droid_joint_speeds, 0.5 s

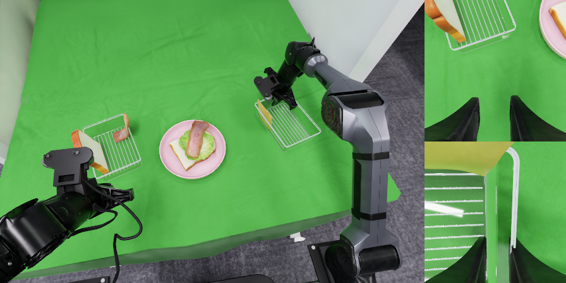R joints -1 141 -116 7 63 -111, 508 -296 31, 9 10 -99, 95 28 11, 18. L joints -46 59 -38 27 54 -59, 210 205 198, 52 0 -86, -3 -100 -2, 24. Camera 11 1 692, 49 -8 -87, -17 -99 0

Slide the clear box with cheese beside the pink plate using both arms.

[0.02, -0.18, 0.32, -0.03, -0.17, 0.28, 0.86, -0.20, 0.09, -0.01, 0.08, 0.02, -0.26, 0.75]
